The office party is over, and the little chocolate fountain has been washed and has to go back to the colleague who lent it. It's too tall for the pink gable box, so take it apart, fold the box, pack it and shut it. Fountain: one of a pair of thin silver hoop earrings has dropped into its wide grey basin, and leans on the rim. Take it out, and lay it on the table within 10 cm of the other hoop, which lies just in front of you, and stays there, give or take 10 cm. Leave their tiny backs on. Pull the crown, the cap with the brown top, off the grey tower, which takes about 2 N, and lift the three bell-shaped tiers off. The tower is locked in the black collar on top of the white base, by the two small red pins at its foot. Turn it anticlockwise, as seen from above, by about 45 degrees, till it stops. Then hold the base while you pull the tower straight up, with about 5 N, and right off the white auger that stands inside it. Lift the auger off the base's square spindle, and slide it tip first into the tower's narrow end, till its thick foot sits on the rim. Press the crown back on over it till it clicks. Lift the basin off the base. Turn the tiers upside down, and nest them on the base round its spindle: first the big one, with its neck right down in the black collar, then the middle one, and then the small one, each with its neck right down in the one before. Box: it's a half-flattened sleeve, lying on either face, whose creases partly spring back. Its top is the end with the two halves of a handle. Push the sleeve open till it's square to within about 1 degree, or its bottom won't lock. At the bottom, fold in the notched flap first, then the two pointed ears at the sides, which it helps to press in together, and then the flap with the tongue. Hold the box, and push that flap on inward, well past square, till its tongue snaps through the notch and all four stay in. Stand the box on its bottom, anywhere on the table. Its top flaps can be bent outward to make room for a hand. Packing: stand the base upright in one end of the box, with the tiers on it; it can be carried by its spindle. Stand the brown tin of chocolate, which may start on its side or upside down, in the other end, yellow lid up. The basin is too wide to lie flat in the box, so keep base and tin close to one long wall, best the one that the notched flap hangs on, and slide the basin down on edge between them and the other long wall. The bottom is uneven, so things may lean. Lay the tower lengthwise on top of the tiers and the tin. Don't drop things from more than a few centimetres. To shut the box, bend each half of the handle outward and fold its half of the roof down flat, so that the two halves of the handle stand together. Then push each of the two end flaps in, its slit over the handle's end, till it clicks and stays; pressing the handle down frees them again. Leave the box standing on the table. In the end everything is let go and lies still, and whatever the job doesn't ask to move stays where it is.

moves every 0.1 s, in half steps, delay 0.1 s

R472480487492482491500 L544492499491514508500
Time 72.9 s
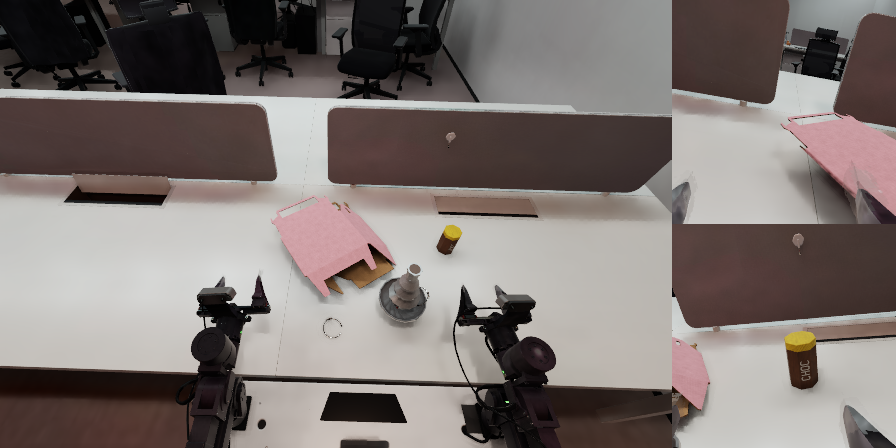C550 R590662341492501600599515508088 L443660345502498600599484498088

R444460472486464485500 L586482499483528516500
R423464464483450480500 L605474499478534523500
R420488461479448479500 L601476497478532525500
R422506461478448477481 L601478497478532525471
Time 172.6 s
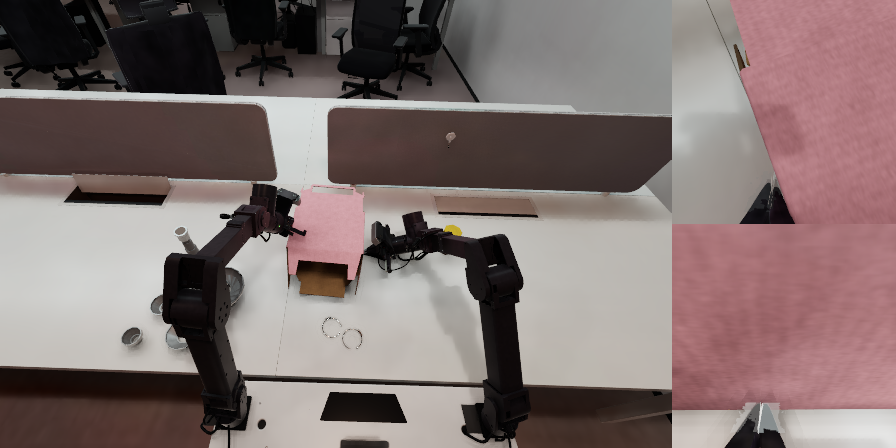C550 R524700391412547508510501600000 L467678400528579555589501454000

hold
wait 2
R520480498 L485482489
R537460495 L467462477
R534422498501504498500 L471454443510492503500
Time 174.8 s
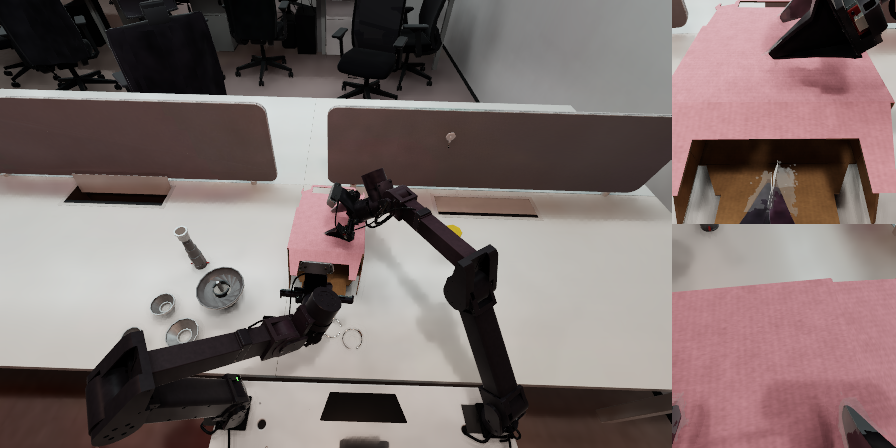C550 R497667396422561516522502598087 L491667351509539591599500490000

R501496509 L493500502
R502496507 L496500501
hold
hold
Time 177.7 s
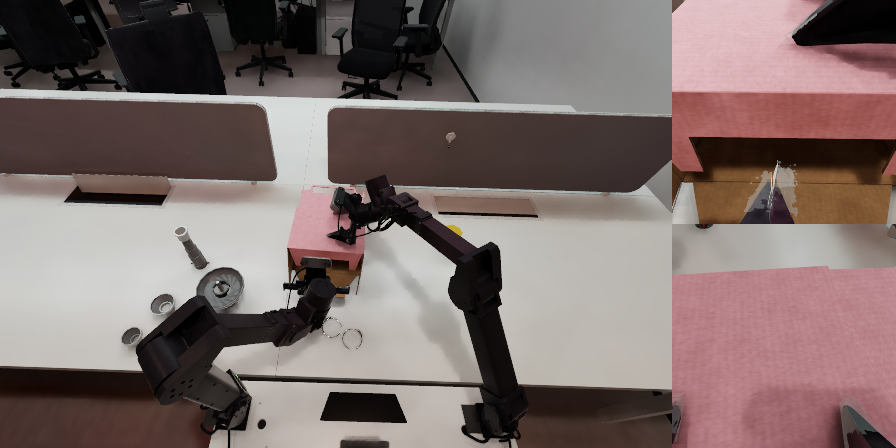C550 R498671397420558517521500598087 L489682360507539592600501492000

R509526499496502493500 L477514418
R509526499496502493500 L484510449
R509524499496502493500 L493504481
R509524499496502493500
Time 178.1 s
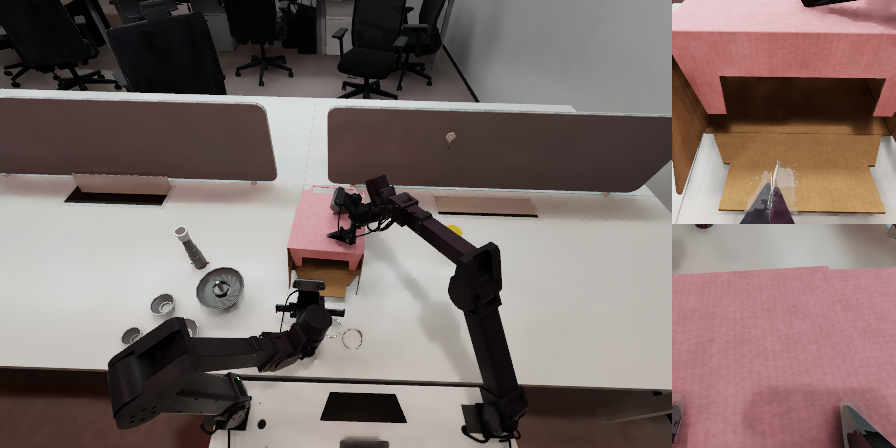C550 R498671397420558517521500598087 L486683350507539592600500492000

R509524499496502493500
R509526499496502493500
R509526499496502493500
R509524499496502493500
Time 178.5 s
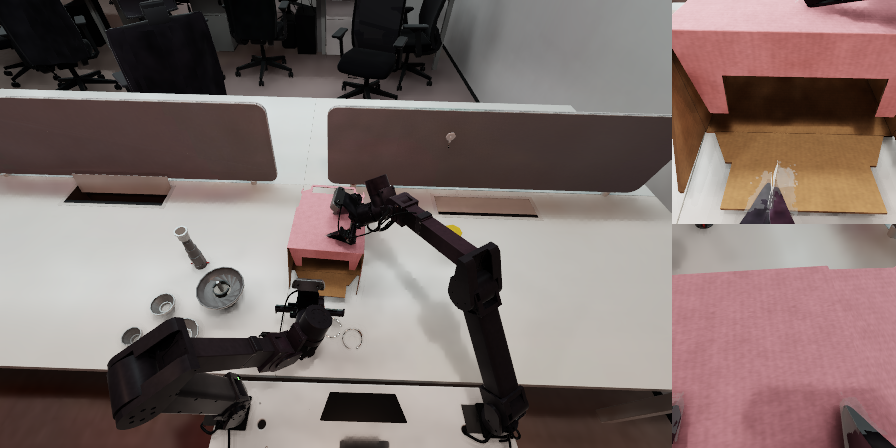C550 R498671397420558517521500598087 L486683350507539592600500492000

R509524499496502493500
R509524499496502493500
R509526499496502493500
R509526499496502493500
R509524499496502493500
R509524499496502493500
R509524499496502493500 L465512504494498500500
R509526499496502493500 L431526508489494501500
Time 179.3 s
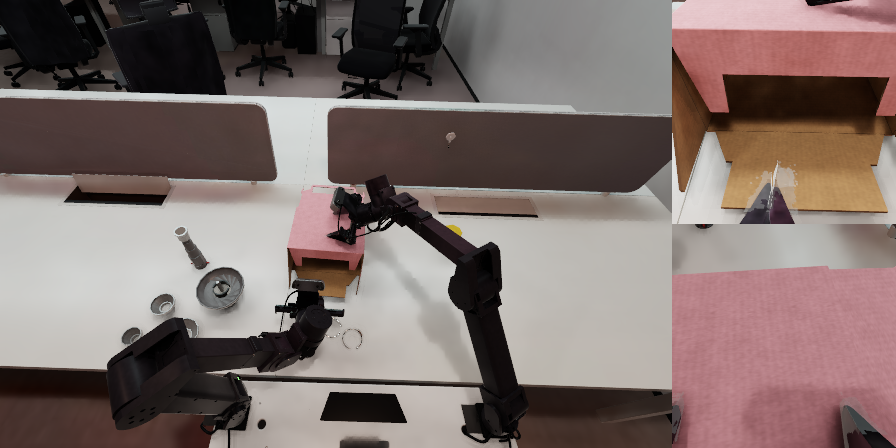C550 R498671397420558517521500598087 L482684350505540591600500494000

R509526499496502493500 L412538509485494502500
R509524499496502493500 L414538507484498504500
R509524499496502493500 L417536510485500502500
R509524499496502493500 L417538510485500502500
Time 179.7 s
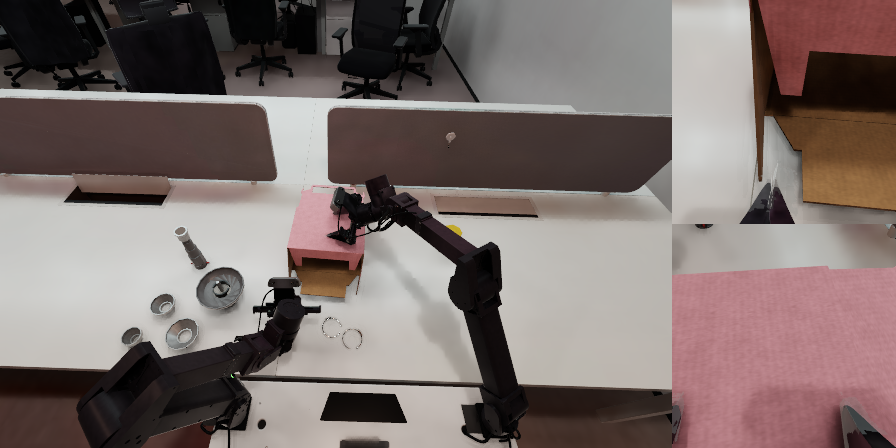C550 R498671397420558517521500598087 L464691352499549587600500501000

R509526499496502493500 L458528523498506501500
R509526499496502493500 L500516535512514502500
R509524499496502493500 L521502546521516498500
R509524499496502493500 L518492550526514496500
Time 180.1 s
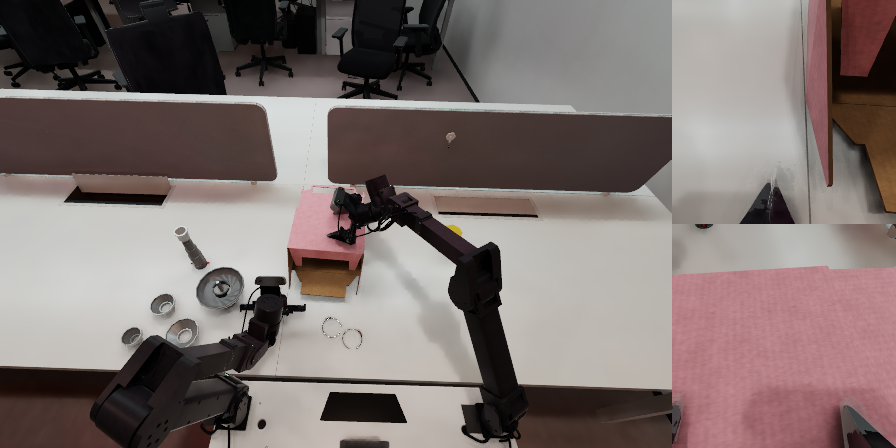C550 R498671397420558517521500598087 L461696357502548588600502497000

R509526499496502493500 L533488537520510496500
R509524499496502493500 L549486525515508498500
R509524499496502493500 L557488519509504499500
R509524499496502493500 L552494516
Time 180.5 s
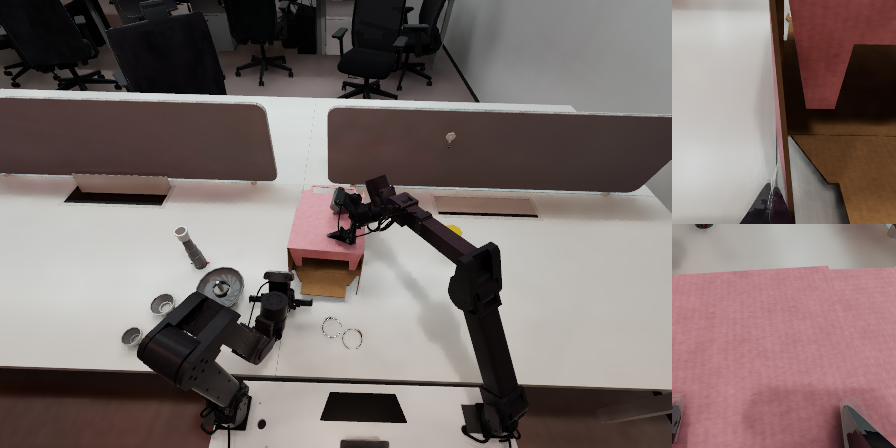C550 R498671397420558517521500598087 L469695363507540592600502492000

R509524499496502493500 L548494521
R509526499496502493500 L544498526
R509524499496502493500 L538500533
R509524499496502493500 L533500537
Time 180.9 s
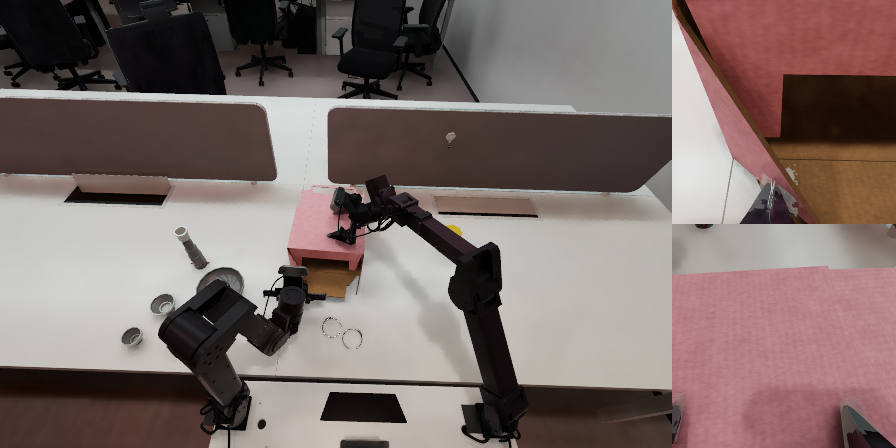C550 R498671397420558517521500598087 L477695368506539592600502493000

R509526499496502493500 L520502523
R509526499496502493500 L510502507
R509526499496502493500 L506500502
R509524499496502493500 L506500502
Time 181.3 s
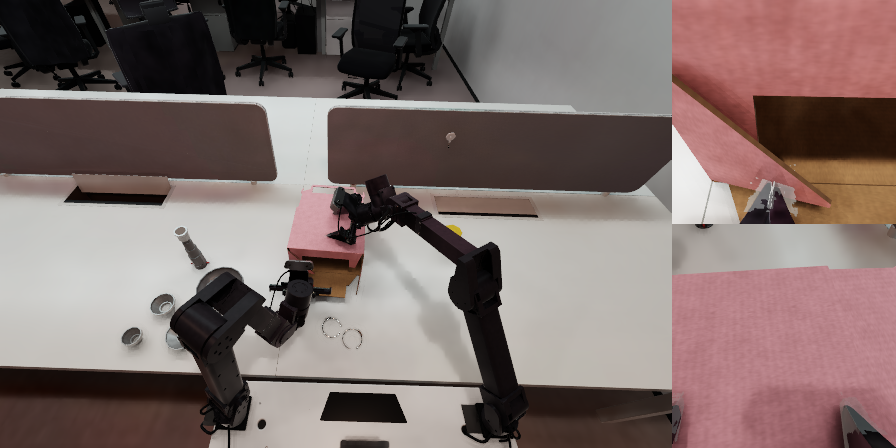C550 R498671397420558517521500598087 L478695370505539592600502494000

R509524499496502493500 L506500502
R509526499496502493500 L506500500
R509524499496502493500 L504500501
R509524499496502493500 L504498501
R509524499496502493500 L504498501
R509526499496502493500
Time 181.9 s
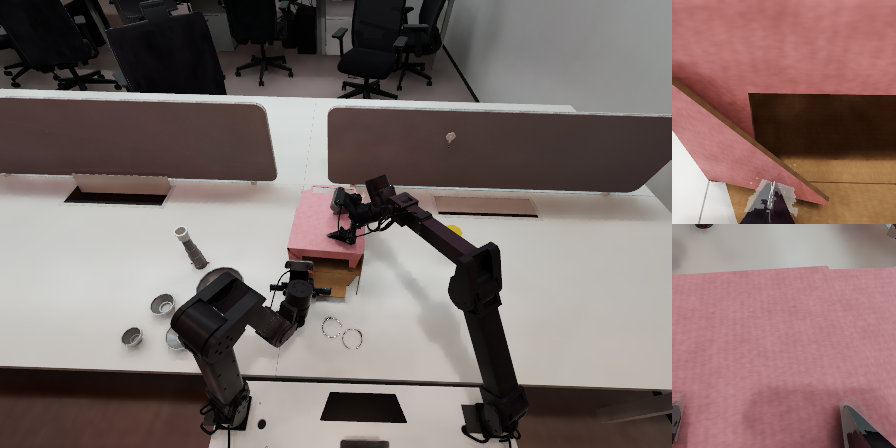C550 R498671397420558517521500598087 L478695370506539592600501493000

R509526499496502493500
R509524499496502493500
R509524499496502493500
R509526499496502493500
R509524499496502493500 L504498514
R509524499496502493500 L510498528
R509524499496502493500 L518496482
